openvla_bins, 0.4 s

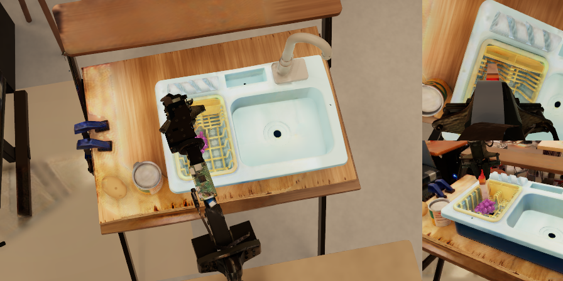R -56 -37 1182, 3 10 99, 87 -49 2, 10. Camera 1253, 0 -30 -95

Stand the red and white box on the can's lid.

128 124 116 126 130 129 38
